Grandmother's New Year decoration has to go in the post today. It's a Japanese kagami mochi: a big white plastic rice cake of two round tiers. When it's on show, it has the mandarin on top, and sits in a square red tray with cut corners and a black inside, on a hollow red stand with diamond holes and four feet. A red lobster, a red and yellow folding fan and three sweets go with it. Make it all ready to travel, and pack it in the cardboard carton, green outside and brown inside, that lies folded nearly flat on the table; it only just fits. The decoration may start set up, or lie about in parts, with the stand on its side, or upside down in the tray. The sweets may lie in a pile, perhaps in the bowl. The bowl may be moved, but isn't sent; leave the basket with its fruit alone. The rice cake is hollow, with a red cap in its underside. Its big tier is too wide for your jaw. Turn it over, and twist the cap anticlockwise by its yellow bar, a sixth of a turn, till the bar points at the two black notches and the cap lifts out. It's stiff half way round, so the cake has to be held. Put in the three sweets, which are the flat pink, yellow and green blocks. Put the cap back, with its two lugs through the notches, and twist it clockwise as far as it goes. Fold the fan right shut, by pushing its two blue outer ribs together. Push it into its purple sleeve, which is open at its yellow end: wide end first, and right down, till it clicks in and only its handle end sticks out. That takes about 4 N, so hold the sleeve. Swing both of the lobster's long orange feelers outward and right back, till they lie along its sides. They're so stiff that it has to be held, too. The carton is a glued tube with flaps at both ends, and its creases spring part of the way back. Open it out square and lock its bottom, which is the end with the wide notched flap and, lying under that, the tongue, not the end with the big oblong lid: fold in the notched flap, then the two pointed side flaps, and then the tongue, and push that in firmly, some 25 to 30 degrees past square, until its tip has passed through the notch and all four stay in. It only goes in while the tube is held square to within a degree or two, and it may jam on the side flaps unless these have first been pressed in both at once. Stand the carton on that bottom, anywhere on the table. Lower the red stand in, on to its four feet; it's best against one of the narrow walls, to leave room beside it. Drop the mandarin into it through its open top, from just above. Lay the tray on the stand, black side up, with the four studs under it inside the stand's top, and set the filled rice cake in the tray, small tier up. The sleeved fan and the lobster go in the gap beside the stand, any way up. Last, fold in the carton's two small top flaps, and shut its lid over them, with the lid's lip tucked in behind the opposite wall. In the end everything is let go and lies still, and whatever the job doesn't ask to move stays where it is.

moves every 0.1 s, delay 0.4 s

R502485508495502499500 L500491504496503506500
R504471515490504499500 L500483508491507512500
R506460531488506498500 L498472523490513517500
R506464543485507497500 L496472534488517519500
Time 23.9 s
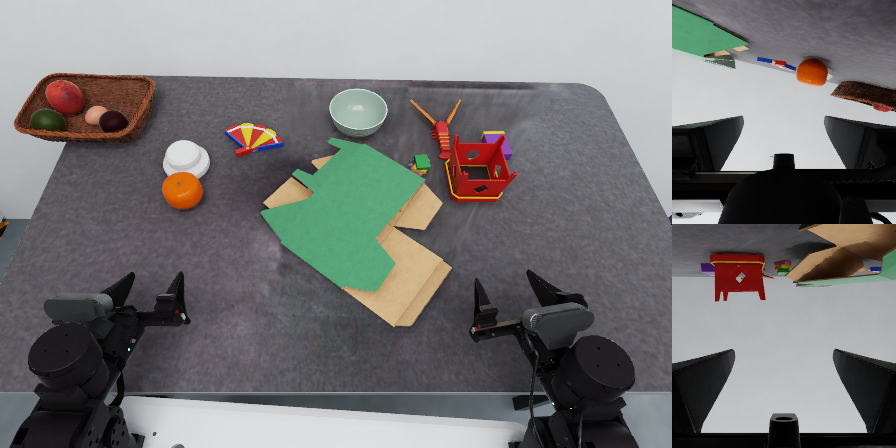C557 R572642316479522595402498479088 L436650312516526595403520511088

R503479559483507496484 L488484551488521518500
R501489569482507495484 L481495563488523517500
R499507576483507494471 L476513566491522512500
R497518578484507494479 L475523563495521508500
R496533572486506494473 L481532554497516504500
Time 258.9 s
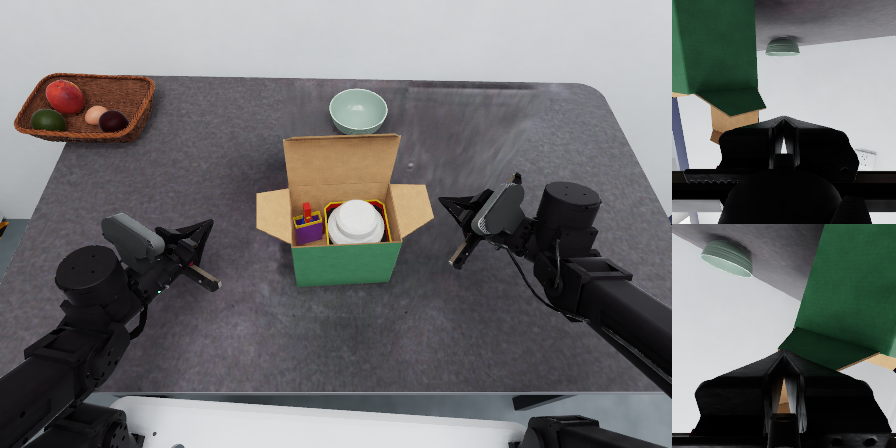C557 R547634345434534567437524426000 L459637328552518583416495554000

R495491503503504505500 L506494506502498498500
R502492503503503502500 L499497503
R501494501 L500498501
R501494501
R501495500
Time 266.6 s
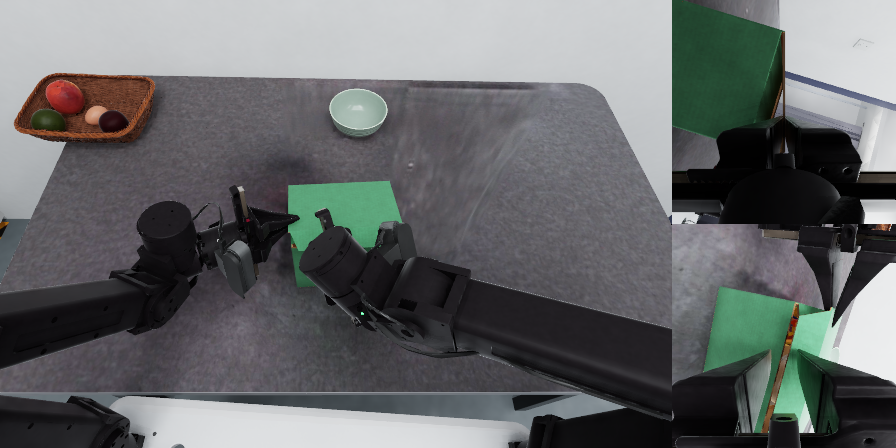C557 R501637319466565568470424558023 L487634334587513547501403526003

R501501512518502509500 L506498489501505499498
R501497513515503508500 L506499488500506499498
R502495512511503506500 L506501487500506500498
R503493511507502504500 L507502486500507500498
R503492510504502504500 L507503485499507500498
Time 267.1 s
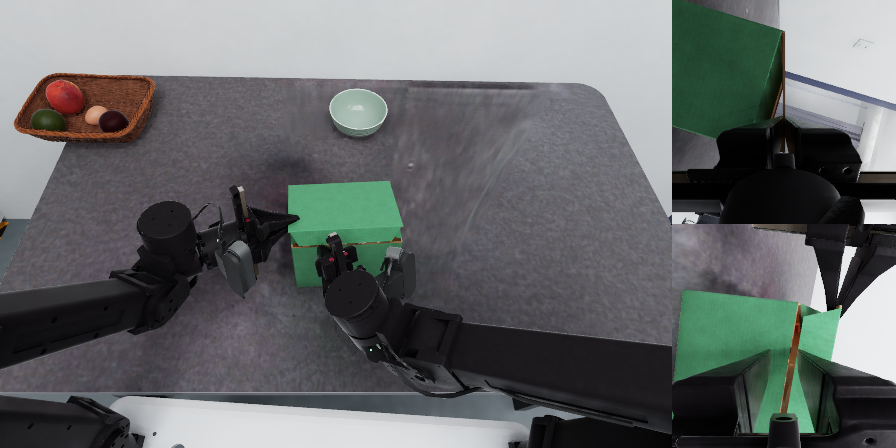C557 R500642323458539582481408534024 L487634334587513547501403526003

R503493509502502503500 L507503485499507500498
R503493508502503503500 L507503485499508500498
R503492508502503503500 L507505485500507500498
R503491507502503503500 L507507485501507500498
R502492506502502503500 L506507486503506500498
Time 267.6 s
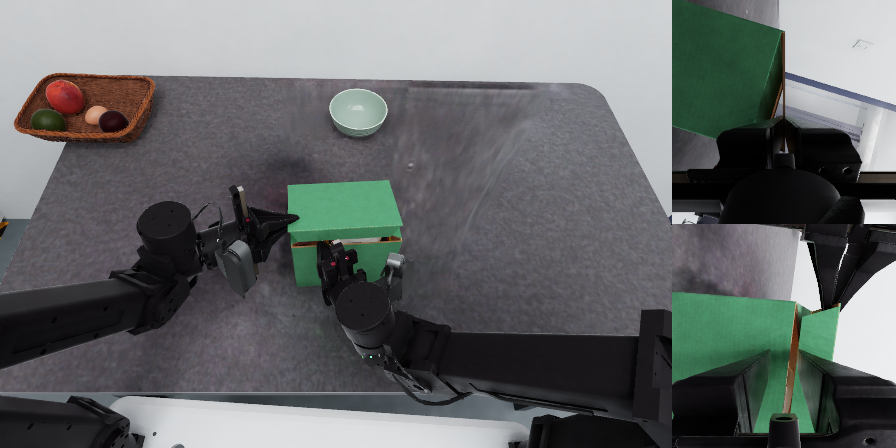C557 R499642325457528586486404524024 L487634334587513547501403526003

R502492506502502503500 L506507487504506501498
R502492505502502503500 L505507488505505501498
R501492504502502503500 L504507490505504501498
R501493503502501503500 L503506492505503501498
R500493503502501503500 L502506494504502501498
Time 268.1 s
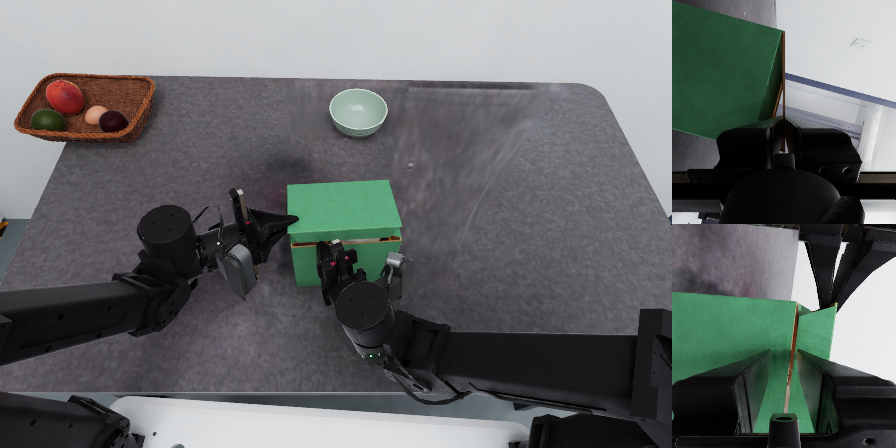C557 R499643325456528586486404524023 L487635334587512548501402522003

R500491497501500503500 L501504496504501501498
R500490492501500503500 L500503497503500501498
R504479497488500496488 L500502497
R509472504474500488488 L500502497
R512480513469499486482 L500502497
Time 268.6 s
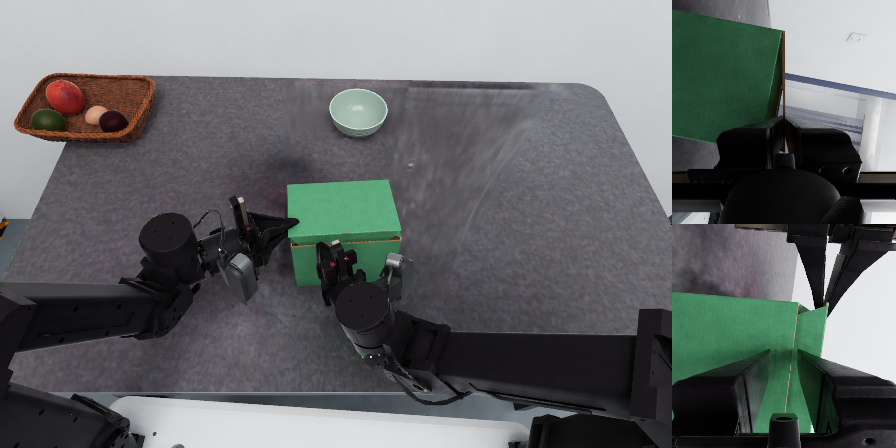C557 R499643325456528585486404524023 L487636334587509549502401515003

R514504515467498483487 L500502497
R510521508477498488500 L500502497
R504521500489498495500 L500502498
R499513497496499499500 L500502499
R498504499 L500502499
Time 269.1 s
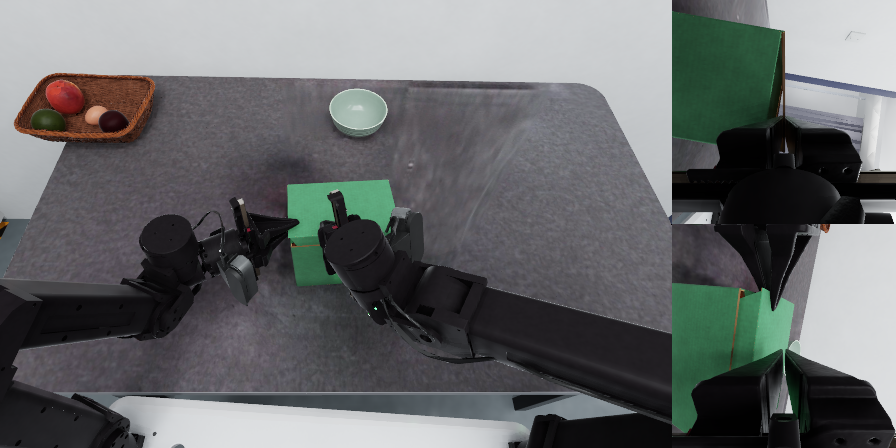C557 R501629329461552576477415547001 L487637334587508549502401513003

R498500500 L500502499
R498499499 L500502499
R498499499
R498500500
hold
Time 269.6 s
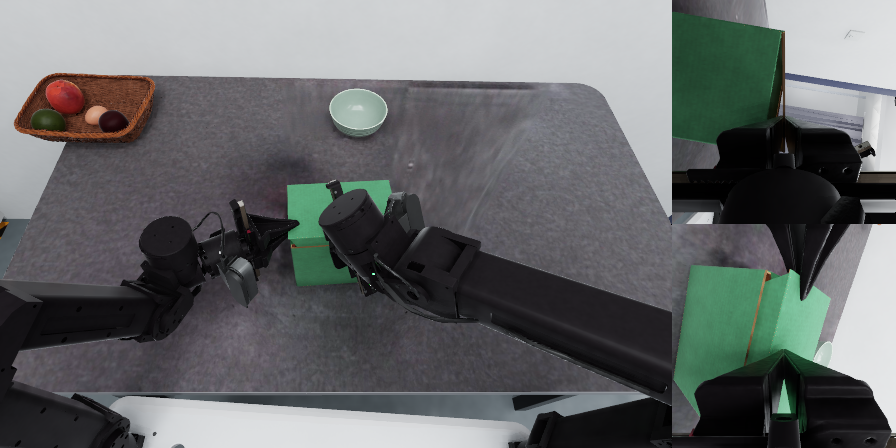C557 R504635330466566567469425558000 L487636333587508549502401512003

hold
hold
hold
hold
hold
hold
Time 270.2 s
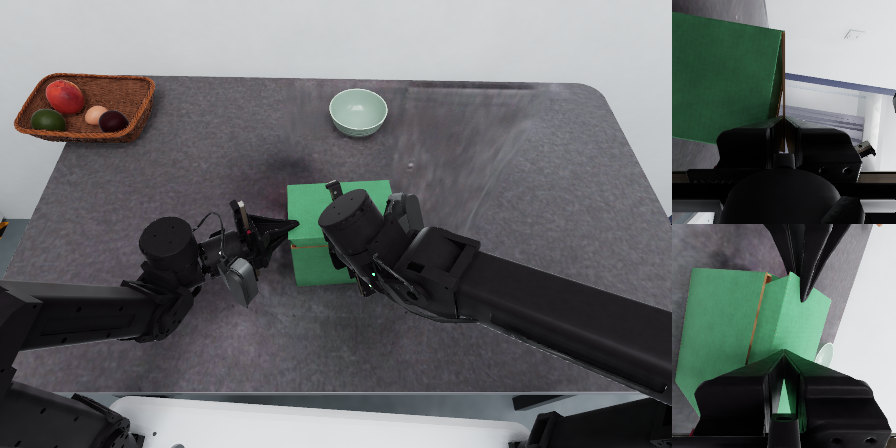C557 R504635329465566567470425559000 L487636333587508549502401512003

R500501500 L500500500500500500514
R499502500 L499499500500500500507
R499503500500499500500 L494498497
R499504500 L488495495
R500503499 L477495490
R501503499 L468494487
R502510497499499498500 L461485482501499499537
R503518495498498497500 L457475480502499499537
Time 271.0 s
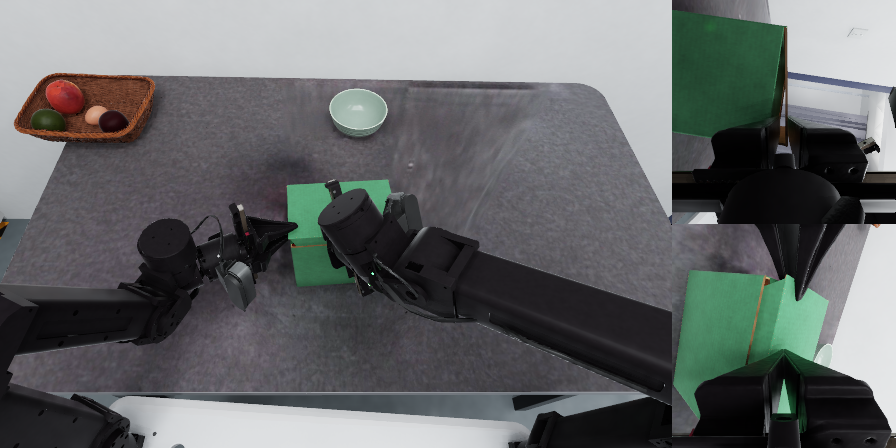C557 R503635330465566567470425559000 L485637332587509548504401512008

R504521495498498496500 L468476485502499499540
R504523493497498495500 L480484490501499500533
R505522493496499495500 L484486495501499500536
R506521493496499495500 L484485496501499500523
R506520492495498494500 L490487499502499499510
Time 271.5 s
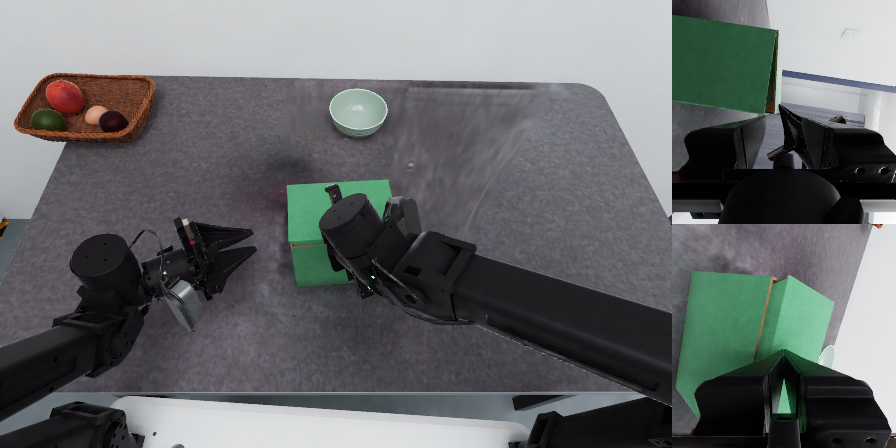C557 R503638330464566566470425558000 L469632323587509548503401512045

R506520491495498494500 L496490502502498499500
R507521491495498494500 L497491504503497500500
R506520491495498494500 L497491505503497500500
R503506495497499496500 L497492506502497500500
R500492499500499499500 L497491506503497499500
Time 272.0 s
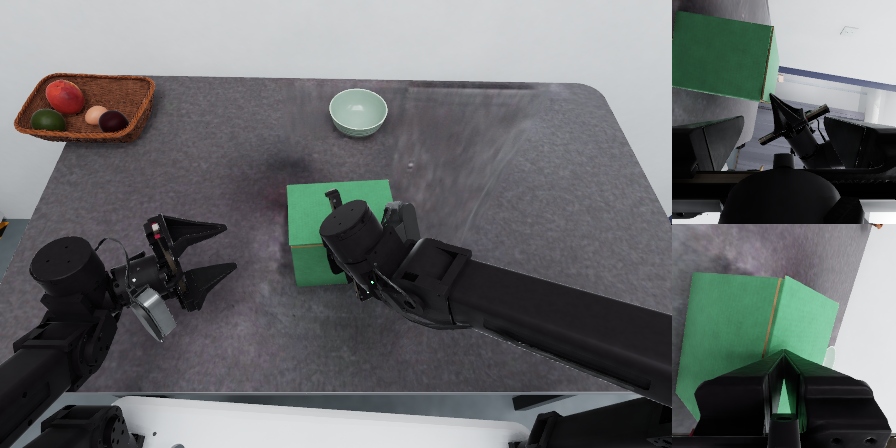C557 R503640330464565567471424558000 L464630318588510547504401514087

R505479492500499499514 L498493505502498499500
R510466486500499499510 L499495503
R525462483502498498531 L499497502
R538468482503497495524
R554478487506495491540
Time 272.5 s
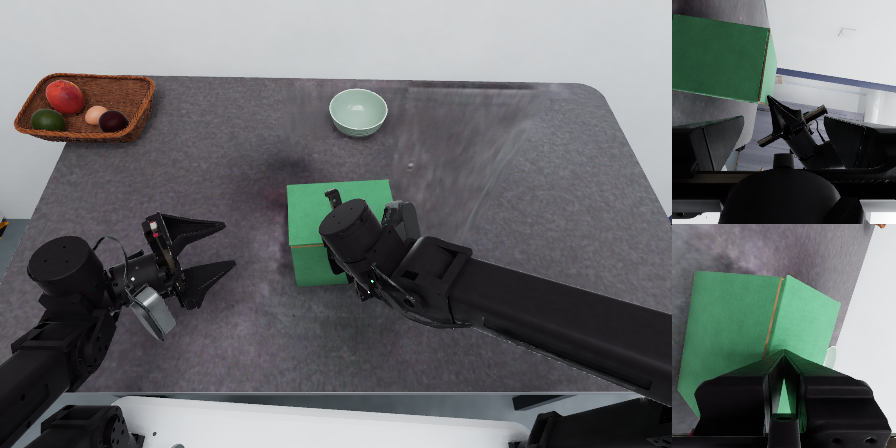C557 R503639329464566567470425558001 L463628319587509548503401512087

R563486491508493489532
R567493496510491487540
R566497499510490487527
R555500501509491488513
R543502501507492489500
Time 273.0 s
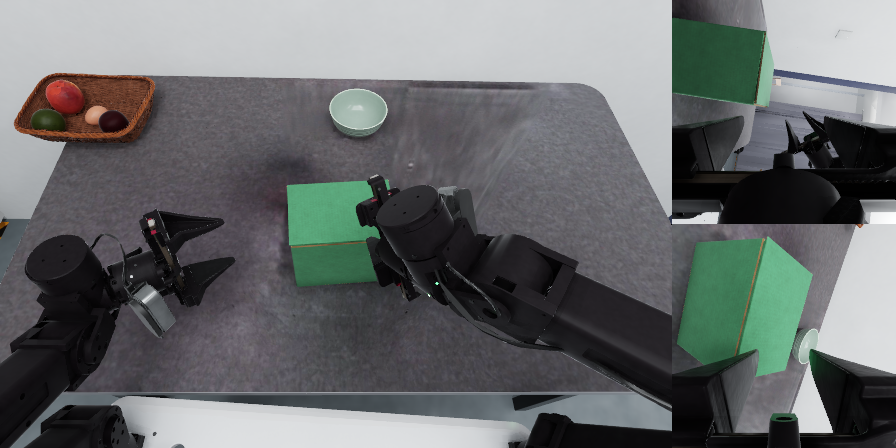C557 R519622323463562569466422552053 L463627320587508549503401512087

R527502500506493493500
R516501499504495496500
R505500499503496498500
R501499499502498499500
hold
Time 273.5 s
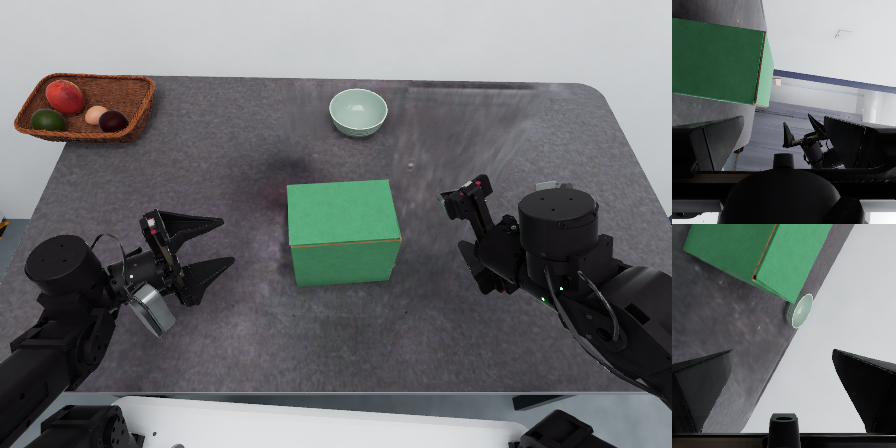C557 R547619324466557575451421537087 L463627320587508549503401512087

hold
hold
hold
hold
hold
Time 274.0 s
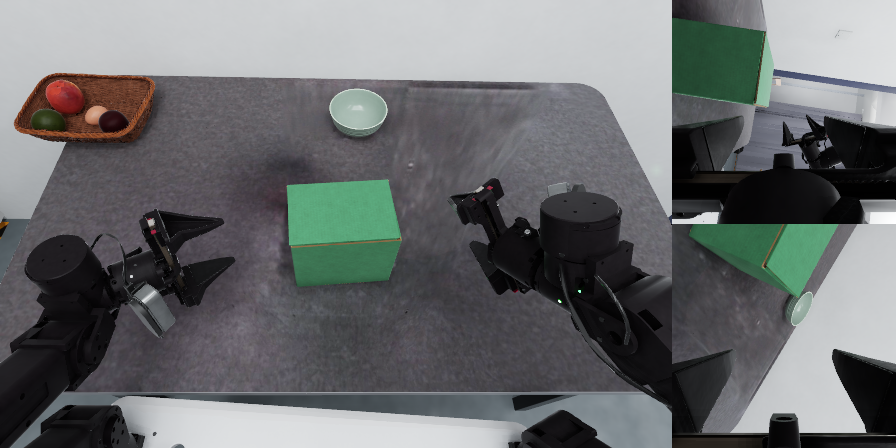C557 R550619324464556575448422534087 L463627320587508549503401512087

hold
hold
hold
hold
hold
hold
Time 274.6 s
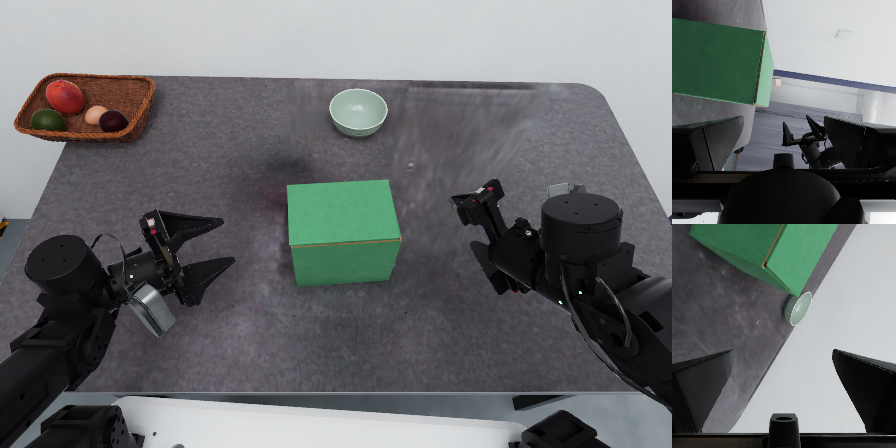C557 R550619324464556575447422533087 L463627320587508549503401512087

hold
hold
hold
hold
hold
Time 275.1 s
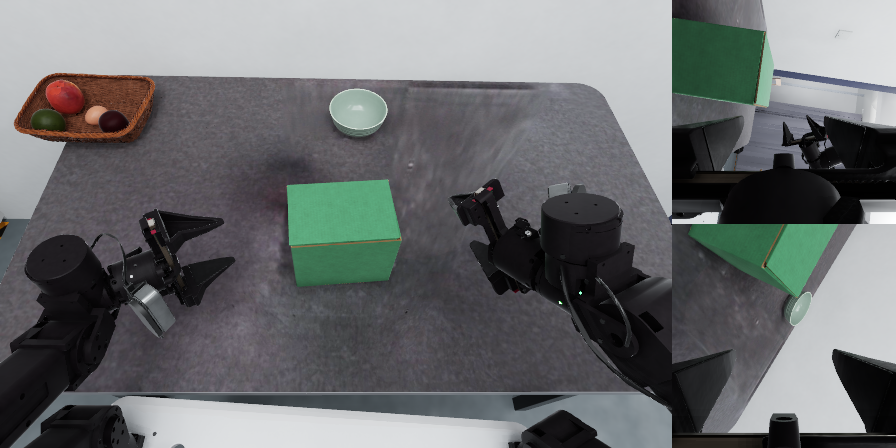C557 R550619324464556575447422533087 L463627320587508549503401512087

done
